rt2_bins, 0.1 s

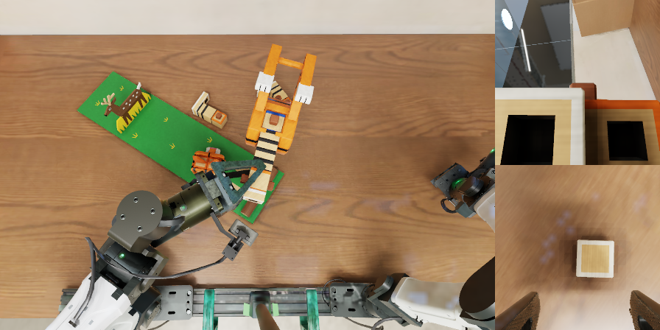R 251 -477 55, 29 -38 -88, -80 -60 -1, 60. L 217 17 310, 49 -87 1, 10 5 -99, 63. Camera 65 33 784, 33 -1 -95, -1 -100 0

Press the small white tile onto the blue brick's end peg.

0 128 128 128 128 128 128 90 128 128 128 128 128 128 192
